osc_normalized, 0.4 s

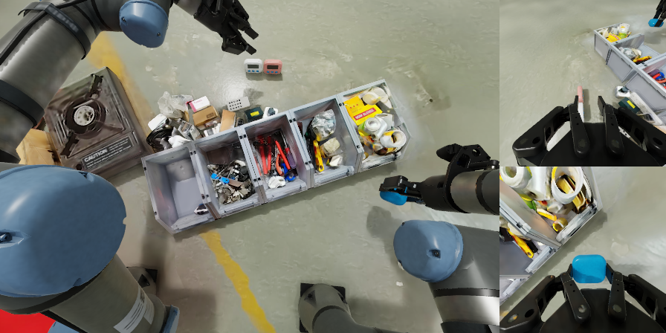R 373 -455 120, 0 6 -100, -33 -94 -6, 65. L 778 -36 164, 0 -71 -70, -100 6 -6, 43. Camera 348 -75 653, 13 4 -99, 7 -100 -4

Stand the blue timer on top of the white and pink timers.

[-0.162, 0.660, 0.465, 0.608, -0.008, -0.007, 0.42, -0.696, -0.213, 0.071, -0.058, -0.438, -0.415, 0.03]
